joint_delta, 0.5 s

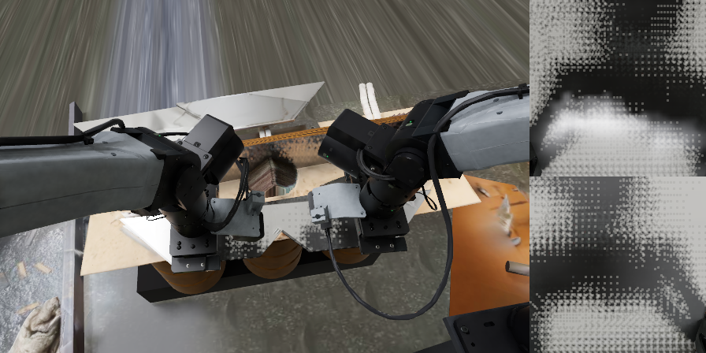R joints 44 93 48 -41 7 -41, 206 -137 24, 13 -3 -99, 99 -9 14, 91. L joints -41 95 51 -40 -5 54, 224 132 24, 13 -1 -99, -99 9 -13, 92. Camera -16 59 532, 55 -7 -83, -16 -99 -2

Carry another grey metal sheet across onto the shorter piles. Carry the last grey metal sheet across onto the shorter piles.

R443514739283492399459 L549472696273500503459
